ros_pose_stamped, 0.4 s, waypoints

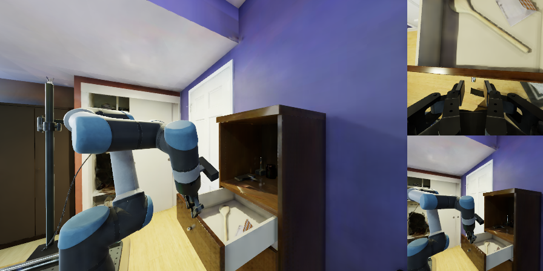R 301 -143 250, 27 37 -89, 6 -93 -36, 30. Camera 120 -539 497, 50 87 0, 87 -50 0
pose: {position: {x: 0.3013, y: -0.1431, z: 0.2499}, orientation: {x: -0.973, y: -0.004, z: -0.137, w: 0.187}}
gripper: {position: 0.0298}

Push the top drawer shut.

pose: {position: {x: 0.2911, y: -0.1468, z: 0.1959}, orientation: {x: -0.969, y: 0.028, z: -0.116, w: 0.215}}
gripper: {position: 0.0296}
